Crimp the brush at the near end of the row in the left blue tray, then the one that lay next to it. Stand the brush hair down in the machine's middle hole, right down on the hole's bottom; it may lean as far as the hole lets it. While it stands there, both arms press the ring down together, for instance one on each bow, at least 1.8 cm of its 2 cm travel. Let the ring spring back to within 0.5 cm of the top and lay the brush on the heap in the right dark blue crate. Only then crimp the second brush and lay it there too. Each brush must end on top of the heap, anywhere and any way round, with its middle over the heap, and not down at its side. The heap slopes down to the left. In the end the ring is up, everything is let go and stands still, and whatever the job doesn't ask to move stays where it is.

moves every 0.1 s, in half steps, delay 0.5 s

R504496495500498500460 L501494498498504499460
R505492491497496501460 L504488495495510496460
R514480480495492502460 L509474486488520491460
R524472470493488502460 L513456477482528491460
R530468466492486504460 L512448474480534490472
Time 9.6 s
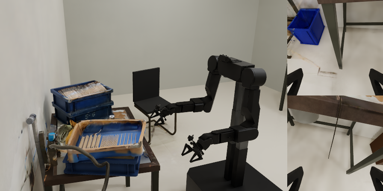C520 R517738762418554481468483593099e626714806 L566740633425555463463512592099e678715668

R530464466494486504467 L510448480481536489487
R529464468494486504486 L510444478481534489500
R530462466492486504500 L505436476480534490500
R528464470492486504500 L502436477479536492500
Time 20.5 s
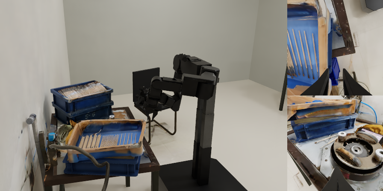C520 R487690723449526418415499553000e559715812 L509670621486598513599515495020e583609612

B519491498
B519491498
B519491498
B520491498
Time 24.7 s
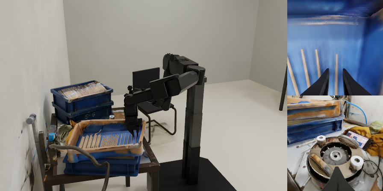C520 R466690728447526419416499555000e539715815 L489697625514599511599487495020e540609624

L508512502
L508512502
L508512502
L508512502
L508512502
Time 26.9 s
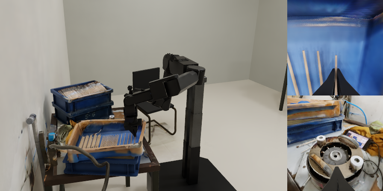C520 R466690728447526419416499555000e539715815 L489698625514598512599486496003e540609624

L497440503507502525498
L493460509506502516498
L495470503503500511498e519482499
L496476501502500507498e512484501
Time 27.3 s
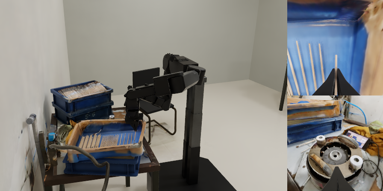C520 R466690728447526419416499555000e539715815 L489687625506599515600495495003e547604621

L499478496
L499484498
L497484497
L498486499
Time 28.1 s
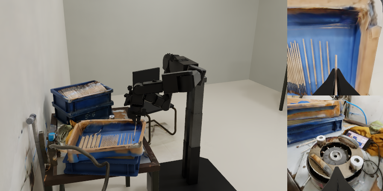C520 R466690728447526419416499555000e539715815 L489679625493598520600508495003e557602618

hold
hold
hold
L495494509500498506498
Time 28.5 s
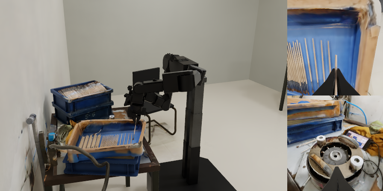C520 R466690728447526419416499555000e539715815 L489678625492598520599509495003e557601618

L489490518503496511498
L477474537508492521498
L466466553510488530498
L465462556509490534498
L470462560509490532498
L481474544507494521498
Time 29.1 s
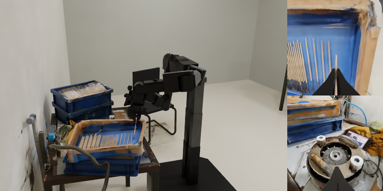C520 R466690728447526419416499555000e539715815 L489678626490598520599511496003e559601618

L482474547510496517498
L470468554512490522498
L478474548509494519498
L481478553511496512498
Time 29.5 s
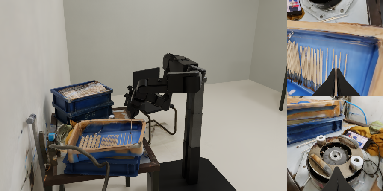C520 R466690728447526419416499555000e539715815 L482671635467592524595532507003e565602616

L473478559518492509498
L466476567518494511498
L480492548509500505498
L481498557510502501498
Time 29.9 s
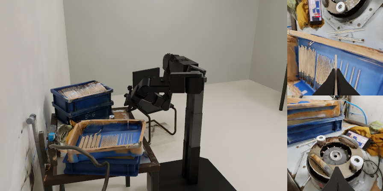C520 R466690728447526419416499555000e539715815 L476665644452584527588545516003e568603615

L471490563518496503498
L465484577519498506498e461516505
L476494560512502501498e468518503
L478496560514500502498
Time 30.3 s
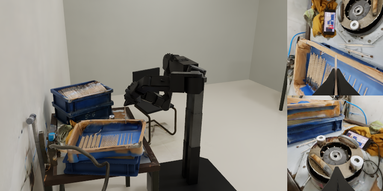C520 R466690728447526419416499555000e539715815 L471659653442575531582551527003e568603615

L469486564520496504498
L468484580519498506498
L478496562513500504498
L482498561514502502498
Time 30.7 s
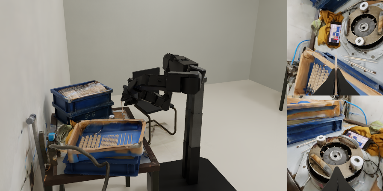C520 R466690728447526419416499555000e539715815 L466654662438569537578551535003e564604616

L471492564522496504498
L468488576522496504498
L476502574526496503498
L479512567531492507498e461550505
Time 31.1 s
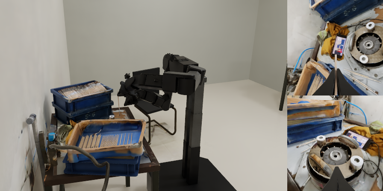C520 R466690728447526419416499555000e539715815 L460649673432561542573551545003e558605617

L484528556534488504498e466562503
L490534557536490504498
L490528555536490506498
L491528554536490504498
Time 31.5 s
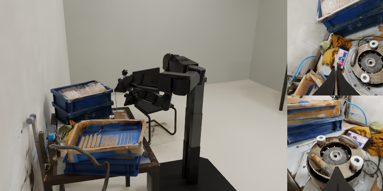C520 R466690728447526419416499555000e539715815 L454645681427551545568548556003e553607618

L490536555536490504498
L489538553536488504498
L491560552532488503498
L492576550528486504498
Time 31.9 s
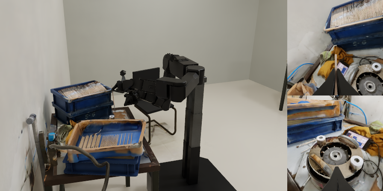C520 R466690728447526419416499555000e539715815 L449646688418534546556537574003e548616619

L497572541521492500498e469586527
L499566539516496501498e478580525
L493550523515490504498
L495556526513492499498
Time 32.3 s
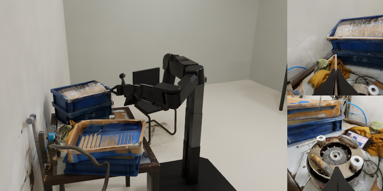C520 R466690728447526419416499555000e539715815 L446650694411517541544521587003e542627621

L494552521511494499498
L490542512508492500498
L491536510506494500498
L494532513506496500498
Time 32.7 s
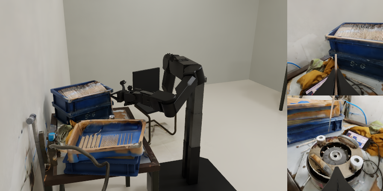C520 R466690728447526419416499555000e539715815 L445661699407508536537510592003e536641625

L495528511506496500498
L495530511504496499498
L495530511504496499498
L495530511504496499498
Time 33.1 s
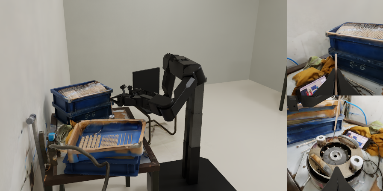C520 R466690728447526419416499555000e539715815 L444668702405504532532505595003e534648628

L497526510
L497518510
L498512508e502522509
L498512508e502522509
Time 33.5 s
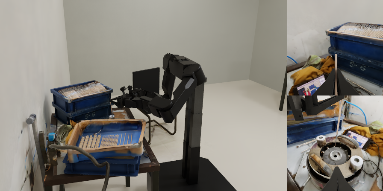C520 R466690728447526419416499555000e539715815 L444671702405503530530503595003e533652630

L498518508
L497518510
L498512508
L499508502
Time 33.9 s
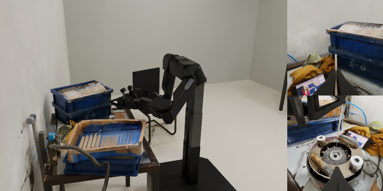C520 R466690728447526419416499555000e539715815 L443672703404502528528503596003e533654631

hold
hold
hold
hold
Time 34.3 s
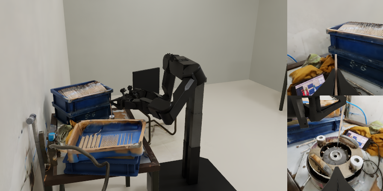C520 R466690728447526419416499555000e539715815 L443673703404502528528502596003e533655632

hold
hold
L502504501
L502508499
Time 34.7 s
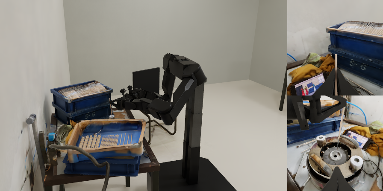C520 R466690728447526419416499555000e539715815 L443674704404503528528501596003e533656632

L503516497501500498498
L502524492
L503528490499500498498
L503532490
L502530492
L502534492
L502538494
L502542499
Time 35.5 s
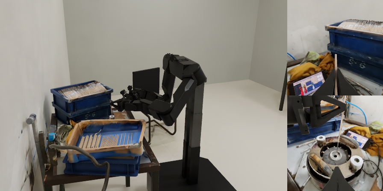C520 R466690728447526419416499555000e539715815 L443677704404503529529501596003e534658632

L504542501
L503538503
L504534501
L504526501
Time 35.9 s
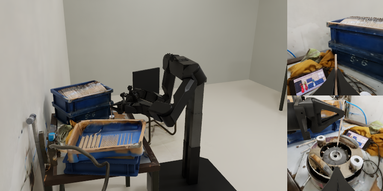C520 R466690728447526419416499555000e539715815 L443681702404503528528500596003e534660632

L503522503
L503522503
L504524501e507516504
L504522501e507516504
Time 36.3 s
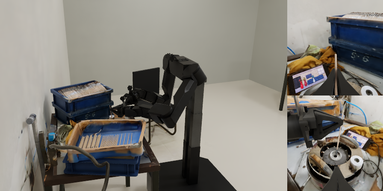C520 R466690728447526419416499555000e539715815 L443688702404503528528500596003e535663634

L502520499
hold
hold
hold
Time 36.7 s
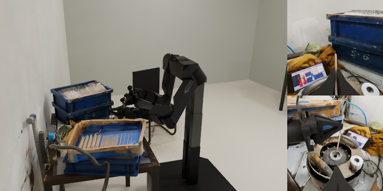C520 R466690728447526419416499555000e539715815 L443690703404503528528501596003e535664634

hold
hold
L499502498501500498520
L499502498501500498520
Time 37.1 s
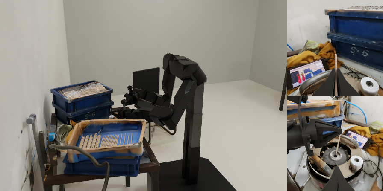C520 R466690728447526419416499555000e539715815 L444693703404504528528501596003e536666635

L499500498500498500516
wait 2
L503498505
L501498502
L500498500497504495479
L497498495494508492479
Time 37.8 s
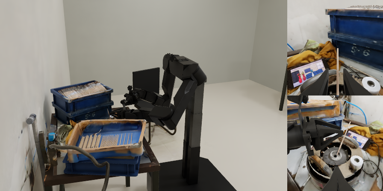C520 R466690728447526419416499555000e539715815 L444693702404504528528501596021e536666635

L493490481489514488491
L485484465482516482500
R499502498 L484486447477516479500
R499502498 L482492447477516479500
R499512487505500497500 L477500452477518479500
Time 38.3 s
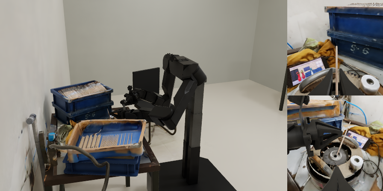C520 R466690728447526419416499555000e539715815 L444694704405507530530501595005e536665634

R498518477508500494500 L470508452477518479500
R499522460511498491500 L463512450475514478500
R494528455513498491500 L459514453476514476500
R495530453513498489500 L458512465478518477500
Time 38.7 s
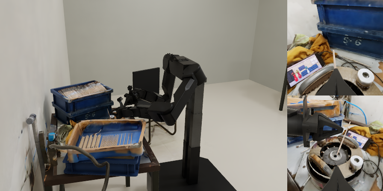C520 R466690728447526419416499555000e539715815 L443693703413524543545504589000e534655630

R496534455516500488500 L456510473479518479500
R495532453515500490500 L456512473477516479500e452470536
R496532451514498489500 L460516472477516479500
R495534453514498489500 L462518489479516479500
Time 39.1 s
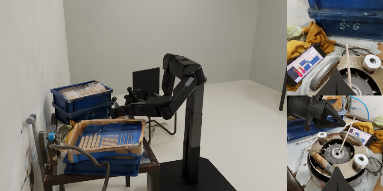C520 R466693724448533421416499555000e538715811 L440696698427545551560507579000e531644630

R494534455515500490500 L463518500477516479500
R497536460513500491500e471492479 L468522509480514482500
R500536463510498493500e470490487 L473526507484510485500
R499544481510496495500 L481530492490504491500
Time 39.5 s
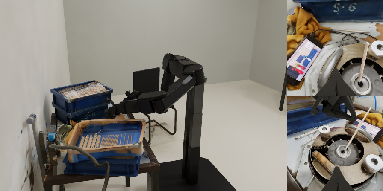C520 R465699715452546425416500554000e534715803 L435701696449566555576505565000e521637637

R495542496507500498500 L482526484494498498500
R495540503506500500500 L491526481496496501500
R497536503 L498532485494496498500
R498536506 L504536487495498496500
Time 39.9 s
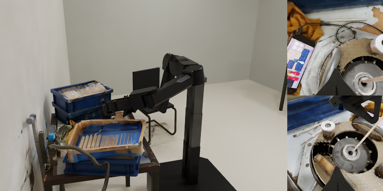C520 R465704708454553429416501555000e530714797 L432706700466578552584501554000e511635647

R500538508507502498500e491496522 L506538487
R501538511505500497500e490496526 L506538487495498496500
R500536513507498498500 L508536488
R496534515507500498500 L508532488
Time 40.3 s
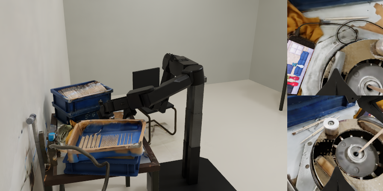C520 R465708705455555429416501554000e529714797 L429708700467579552585500553000e508636653

R497532512507500498500 L508532488
R498530514507500498500 L508528488
R498526514507500498500 L508526488
R498524514 L508522488
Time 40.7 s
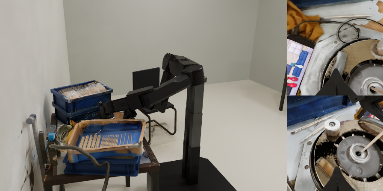C520 R465711704455554429416501554000e528714798 L428711700467579552585500553000e507637654

R498524514 L508522488
R498524514 L508522488
R499522512 L508522488
R497518512 L508520488
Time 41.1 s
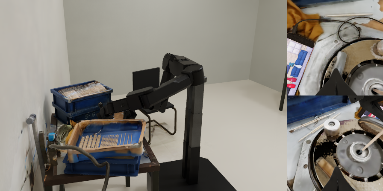C520 R465712704455555429416501554000e528713799 L428712700467579551585500553000e507638654

R498514508 L505514489
R498514508 L505514491
R498514508 L505514489
R498514508 L505514491
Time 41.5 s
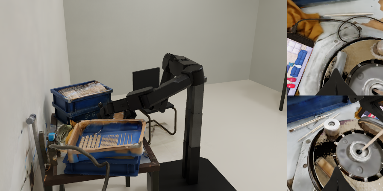C520 R464713705455555430416500554000e528713799 L428713700467580551585501553000e507638655

R498514508 L505514491
R498514508 L505514491
R498514508 L505514491
R498514508 L505514491
R500514508 L505514491
R498514508 L505514491
R498504508 L505504491
R498494508 L505494491
R498472508501502498500 L507466490496500499500
R496450505 L510438488496504501500
R491444502491500504538 L512414474494508507520
R484442497483502508538 L504390472492510512520
R482448497483502508529 L502388478492512514517
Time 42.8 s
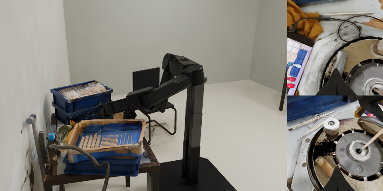C520 R464713705456556430415500553000e527713799 L428713700468580550584500554000e507638654

R485456496484500506509e481492509 L511398478490514512500
R482462499484500506500e480492511 L515406475488514511500e533452459
R476464503486502506500 L515402469488514513500e537452459
R487470494487500502500 L506414485496510513500
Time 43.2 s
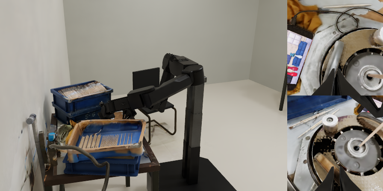C520 R464711707457558431416502554018e526713800 L432708696470584546586502552011e509634650

R486466492486500504500 L505410483491512516500
R481464494482502505500 L515408477487516515500
R478462498482502505500 L519406470487514515500
R475466499482502505500 L522416459482516518500
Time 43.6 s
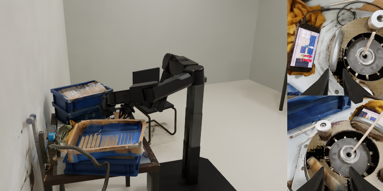C520 R461707708455551427417505555037e525712802 L436695688471587539590511543020e514624643

R473464499480502505500 L536432456480522517500
R477468500484502504500 L531442472488516513500
R477466502486502506500 L530444469485516515500
R477462500481502507500 L537444465480522517500
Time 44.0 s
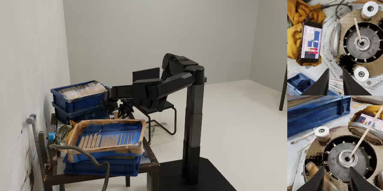C520 R459705708454546424417508555037e525712802 L439686684469589533592518535020e519619638

R477464502484502506500 L533444474487518515500e549484466
R479466502484502504500 L532446468488514513500e551488467
R475462499482502505500 L534450468488518513500
R477464500484502506500 L534458470491514510500
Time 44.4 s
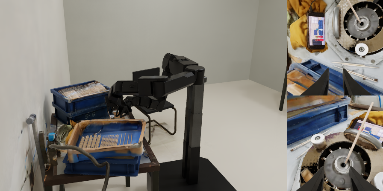C520 R456703708453539421417513555037e525712803 L445680674466591524593529522020e526613632

R479466500486502504500 L531456465496508505500
R479466500484502504500 L535456460498508501500
R477464500482502505500 L538458449498506501500
R478466498484502506500 L538464442499502498500
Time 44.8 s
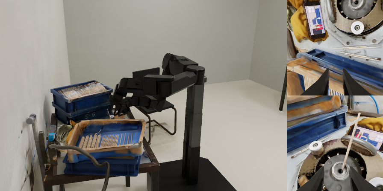C520 R452701709451530418418517555037e524712803 L454677664464592514593536504020e535611626

R480468496486500504500 L538468449502502494500
R481468494486500504500 L535468446504500495500
R483468495488502505500 L519468456
R486472490491502504500 L520472454500496500500
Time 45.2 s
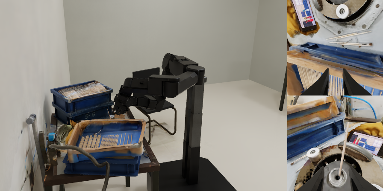C520 R449699709451524416418520554037e524712803 L461676656468594512595533499020e541611623

R489472482491500504500 L529476452501500496500
R486470477490500505500 L532476441502498494500
R492468479491500504500 L516472461
R493472475493500504500 L510496474504496499500
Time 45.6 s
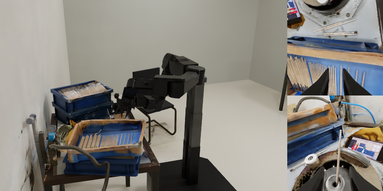C520 R446698710450518415419523553037e522711803 L471677646476596512597524497020e547610620

R493470467490498505500e481492480 L516520475504500493500e499492502
R494468465489498503500e480492477 L521532471503498488500e497490503
R498468464491498504500 L517530476499498489500
R499470468491498504500 L499514489501500498500
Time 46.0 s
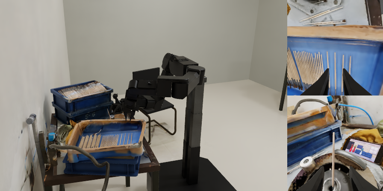C520 R443698709449517416419523554037e521711803 L478678635484598510599516497020e551610618

R499472468491498504500 L497516497503500497500
R501466467491498504500 L498518506503502497500e483488510
R503466468491498504500 L493510504502502499500e480480513
R505464468491496504500 L496498499
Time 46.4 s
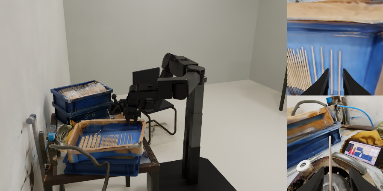C520 R441698708448515416419524554037e519710802 L482685630492599511600508498020e551611618

R506466471493498504500 L485482502501502504500
R506466473493498504500 L484484504
R507464469491496504500e487494486 L486488506499502502500e486478511
R505466470491498504500e485494487 L488494505e483476514
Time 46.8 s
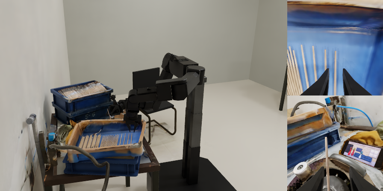C520 R439699707448515416420524554037e518709801 L484692628497599513600503499020e549612618

R503466474493498504500 L488490505502502501500
R501468482493498504500 L484480504
R503470484493498504500 L484478504
R503468484493498504500 L485478508
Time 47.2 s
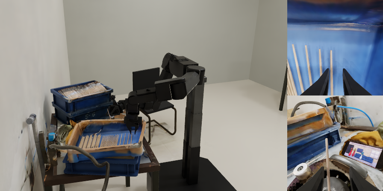C520 R439699705448514416420525554037e517709800 L485695626498599512600502499020e547611619

R503468484493498504500 L485478508
R503468484493498504500 L485478508
R504474487 L485478508
R505482489 L486480506
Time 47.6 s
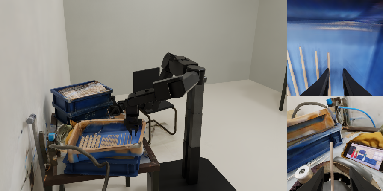C520 R439699704448514416419525554037e516708800 L485697626501599512600500499020e545610621

R507488490 L490486505
R505490491 L494492505
R504490495 L497496503
R501494498 L498496501
